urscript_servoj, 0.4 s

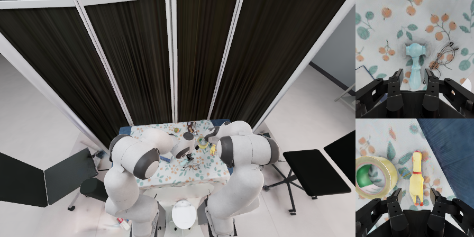R joints 10 10 -16 -147 22 157 -45, 449 -308 78, 5 9 -99, -46 -88 -10, 55. L joints -11 13 -28 -143 14 154 -42, 356 -57 80, 0 0 -100, -81 -58 0, 42. Camera -95 15 1133, 64 -1 -77, -3 -100 -2
servoj([0.1694, 0.1728, -0.2878, -2.5709, 0.3859, 2.7439, -0.7771]) # right
rq_move(91) # right
servoj([-0.1871, 0.2279, -0.4919, -2.4966, 0.2439, 2.6881, -0.7252]) # left
rq_move(129) # left

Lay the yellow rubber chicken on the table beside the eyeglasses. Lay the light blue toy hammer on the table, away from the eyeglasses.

servoj([0.1691, 0.1644, -0.2886, -2.5754, 0.3846, 2.7419, -0.7760]) # right
rq_move(90) # right
servoj([-0.1881, 0.2326, -0.4897, -2.4929, 0.2474, 2.6891, -0.7270]) # left
